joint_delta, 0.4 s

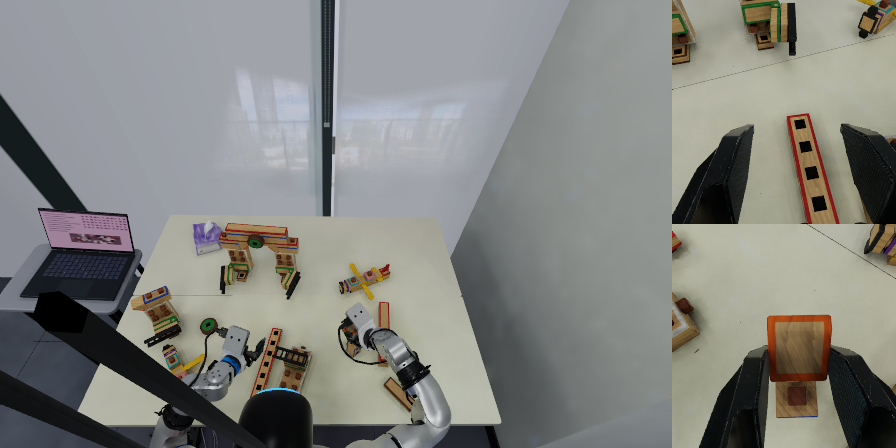R joints -53 -67 31 -4 69 56 13, 348 -146 112, 55 44 -71, 62 -79 -1, 31. L joints -31 49 6 -37 -97 70 46, 316 121 149, 83 -31 -47, -35 -94 0, 53. Camera -62 -68 1000, 68 -4 -73, -3 -100 2

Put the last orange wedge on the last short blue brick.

R534478490480504481504469 L500500500500500500500501
